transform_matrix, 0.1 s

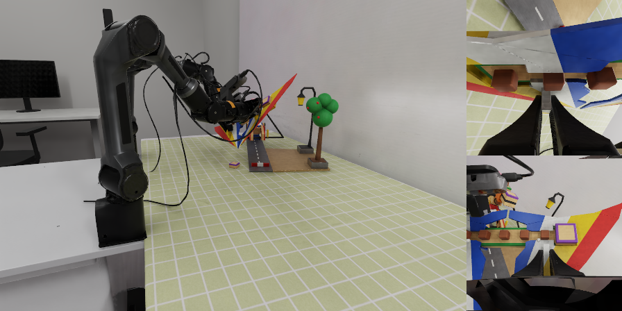R 412 -63 216, 87 48 -9, 45 -72 52, 7. L 353 36 146, 22 -47 -86, 42 -75 52, 7. Camera 32 -842 319, 35 89 -28, 93 -36 1
right matrix: -0.188 0.453 0.872 0.412 0.498 -0.721 0.482 -0.063 0.846 0.525 -0.090 0.216; gripper: 0.007
left matrix: 0.879 0.421 0.224 0.353 0.475 -0.746 -0.467 0.036 -0.029 0.517 -0.856 0.146; gripper: 0.007

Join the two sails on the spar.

right matrix: -0.169 0.475 0.864 0.410 0.520 -0.702 0.487 -0.060 0.838 0.531 -0.128 0.203; gripper: 0.000
left matrix: 0.884 0.389 0.260 0.361 0.467 -0.737 -0.489 0.026 0.001 0.553 -0.833 0.162; gripper: 0.000
